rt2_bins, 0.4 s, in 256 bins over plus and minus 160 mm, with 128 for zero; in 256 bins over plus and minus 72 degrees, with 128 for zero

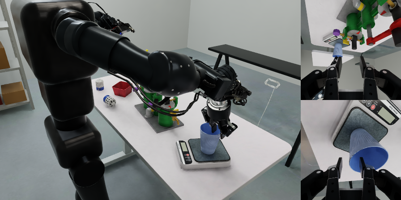R 414 -401 146, 32 12 -94, -6 99 11, 38. L 339 39 272, 31 -64 -71, 90 43 1, 39. Camera -171 -833 652, 48 73 -48, 84 -55 0

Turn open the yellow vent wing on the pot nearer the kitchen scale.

0 137 173 180 127 132 123 143 128 128 128 128 128 128 144
